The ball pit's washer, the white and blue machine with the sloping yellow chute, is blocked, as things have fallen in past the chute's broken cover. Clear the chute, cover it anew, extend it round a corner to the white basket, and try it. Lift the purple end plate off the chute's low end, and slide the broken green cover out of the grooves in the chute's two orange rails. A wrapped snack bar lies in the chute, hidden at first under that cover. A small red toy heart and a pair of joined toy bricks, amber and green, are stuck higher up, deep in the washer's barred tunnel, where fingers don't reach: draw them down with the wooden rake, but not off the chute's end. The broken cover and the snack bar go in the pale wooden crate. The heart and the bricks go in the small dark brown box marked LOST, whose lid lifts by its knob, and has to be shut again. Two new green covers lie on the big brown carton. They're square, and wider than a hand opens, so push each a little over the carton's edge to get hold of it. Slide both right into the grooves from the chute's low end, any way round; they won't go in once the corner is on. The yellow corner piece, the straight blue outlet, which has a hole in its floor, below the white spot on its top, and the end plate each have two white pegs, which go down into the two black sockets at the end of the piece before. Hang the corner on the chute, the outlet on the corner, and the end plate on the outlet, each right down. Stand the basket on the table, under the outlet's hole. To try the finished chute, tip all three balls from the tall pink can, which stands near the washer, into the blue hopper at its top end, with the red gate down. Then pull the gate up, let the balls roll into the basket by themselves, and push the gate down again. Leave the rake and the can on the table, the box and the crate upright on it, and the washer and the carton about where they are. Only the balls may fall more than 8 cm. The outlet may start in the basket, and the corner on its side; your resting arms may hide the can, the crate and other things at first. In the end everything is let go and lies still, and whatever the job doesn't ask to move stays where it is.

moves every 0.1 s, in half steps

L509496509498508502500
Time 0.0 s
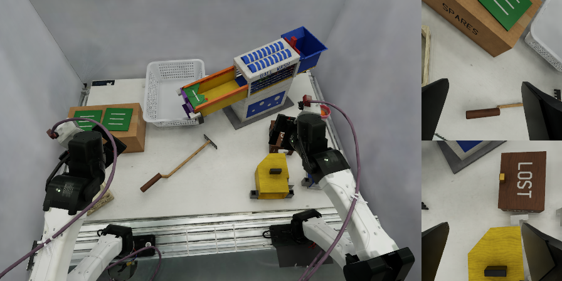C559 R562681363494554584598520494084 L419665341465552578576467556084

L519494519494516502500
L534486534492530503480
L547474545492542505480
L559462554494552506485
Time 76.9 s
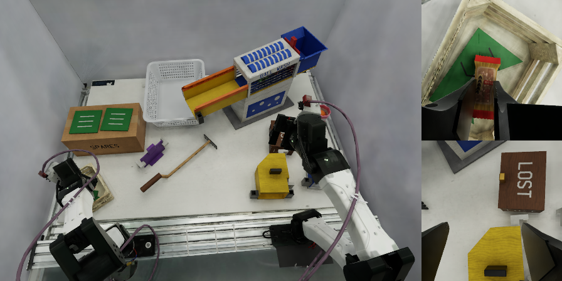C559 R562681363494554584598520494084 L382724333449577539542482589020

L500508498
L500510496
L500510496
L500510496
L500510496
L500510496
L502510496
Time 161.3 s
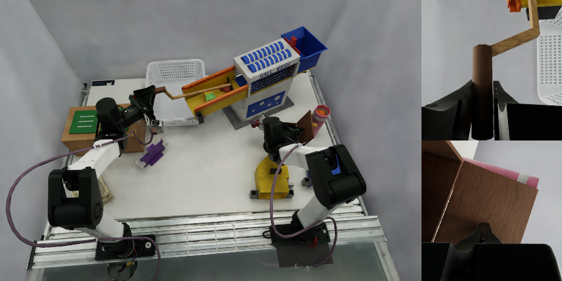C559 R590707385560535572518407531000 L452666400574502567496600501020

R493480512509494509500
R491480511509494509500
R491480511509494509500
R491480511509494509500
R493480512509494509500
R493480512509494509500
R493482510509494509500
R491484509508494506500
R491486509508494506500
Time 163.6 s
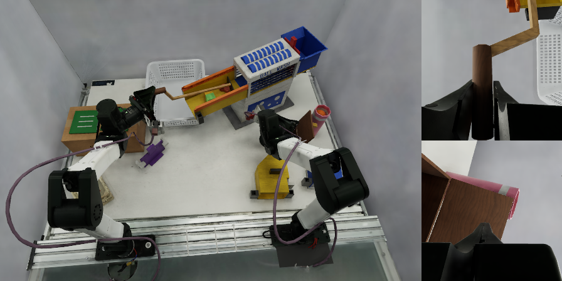C559 R582698389554536576526407526000 L452666399573502568496600501020

R472442506513502541540 L512478467501488492490
R486464501509500545540 L512472465503484488490
R492470501509498553540 L515464457505482486490
R494462506514498559540 L517454453507480484490
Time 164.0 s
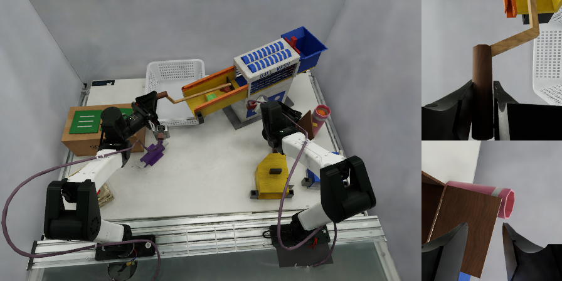C559 R581692389548541577542412521047 L454667394567502574498600499020

R496456504518498563540 L513436453509482483490
R492456503518498565529 L509420454511482481490
R486456501518496565507 L496390464513488481490
R484454499518496565500 L486366473515492481490
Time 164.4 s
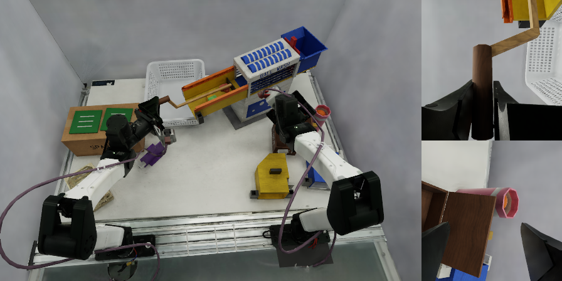C559 R583686389538546580564425513082 L456667388562504579501600494020

R478452493518494565500 L477338479521494481490
R478462495513494549500 L483342485525496484490
R476472498510494535500 L485346487531498484490
R476482504505494520500 L485352487537498484490
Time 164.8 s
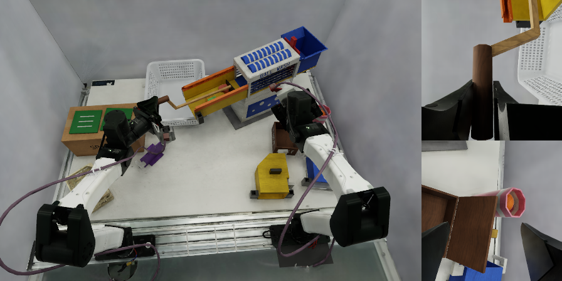C559 R582683387529548583578438509082 L456665388561509578502599486020

R480488507501496514500 L485354487539496484490
R484486507503496510500 L487354487541498485490
R486482507503496510500 L487354487541498487490
R487482509505496508500 L487354487541496487490
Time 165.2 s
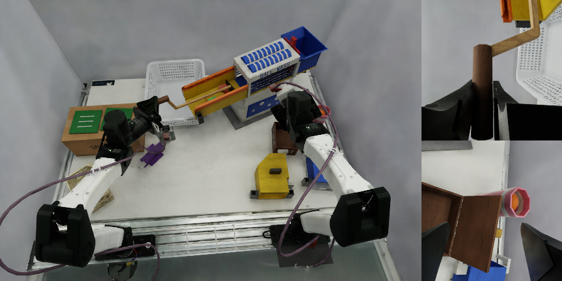C559 R582683387527549583579440510082 L455665388561510578503599486020

R487482509505498508500 L487354487541496487490
R489480509505498508500 L487354487541498487490
R490480507505498508500 L487354487541498487490
R490480507505498508500 L487354487541498487490
R490480507505498508500 L487354489543498487490
R490480507505498508500 L487354489543496487490
R500500500500500500500 L500500500500500500490
hold
L500496500
L498490500
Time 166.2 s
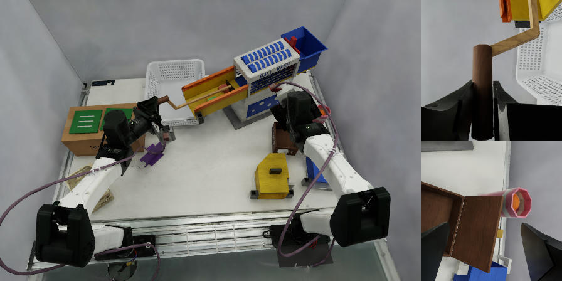C559 R581683387527550583579440510082 L455665388561510578503599485020

L498488500
L493486510504502498490
L489484519504504498490
L486480529504508498490
L486476533504510500490
L486472533504512500490
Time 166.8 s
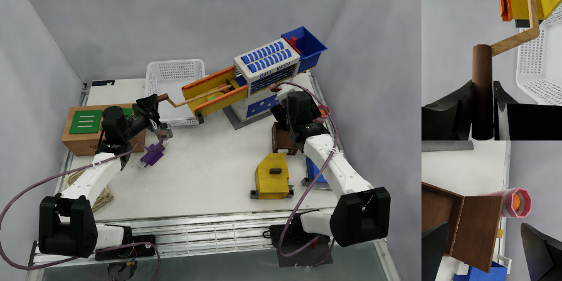C559 R581683387527550583579440510082 L455666391564510576503599485020

L488470531504512500490
L486468531504512500490
L486468529506510500490
L489468521506508500490
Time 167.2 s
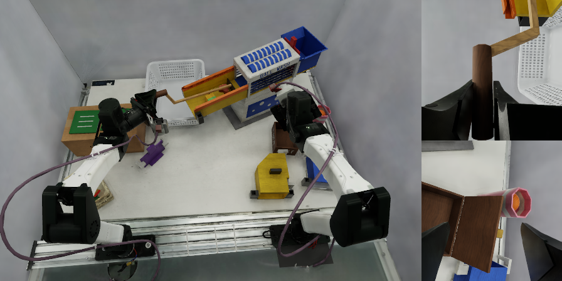C559 R581683387527550583579440510082 L453665396569510572501599484020

L491468519506506500490
L491466517506506500490
L489466521508504501490
L487466517508504499490
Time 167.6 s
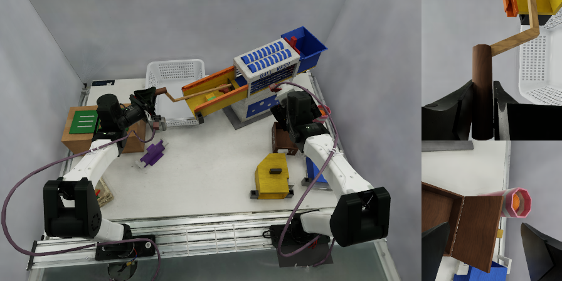C559 R581683387527550583579440510082 L453665398571511570501599484020

L487466517508504499490
L487464519508504499490
L489462517508502501490
L489462513508500501490
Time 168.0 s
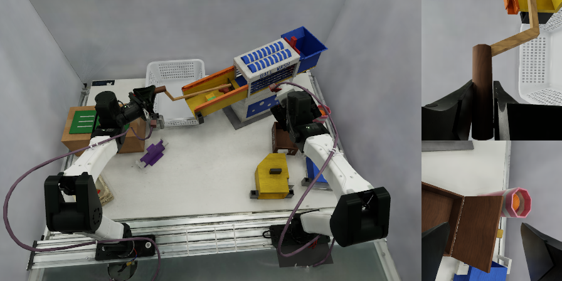C559 R581683387527550583579440510082 L452665400573511568501599483020

L492462507510500501490
L492464505510498501490
L492464507510498499490
L492464507510498499490
L492464507510498499490
L492464507510498499490
L492464507510498499490
L495448492518496501490
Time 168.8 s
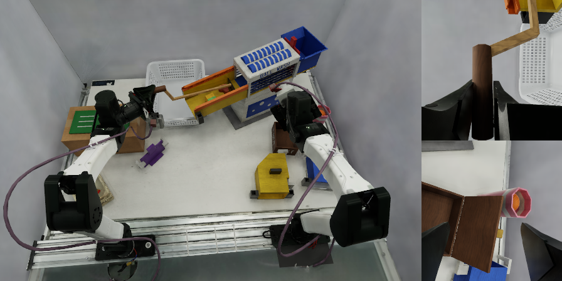C559 R581683387527550583579440510082 L452665401573511567500599483020

L500418462532492502490
L503406446538490502490
L505410448538492502490
L504414466534494502490
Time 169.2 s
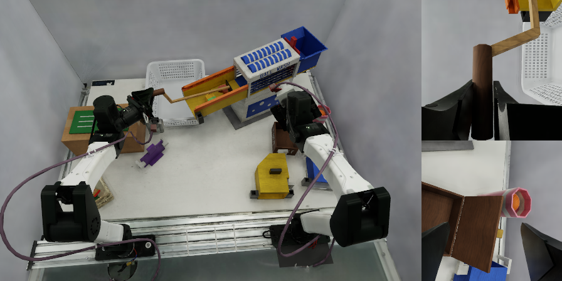C559 R581683387527550583579440510082 L451664396571511570499599486020

L505418482532496500490
L503420486530498498490
L503420486530498498490
L503420486530498498490
L505420486530498498490
L505420486530498498490
L503420486530498498490
L503420486530498498490
L503420486530498498490
L503420486530498498490
L503420486530498498490
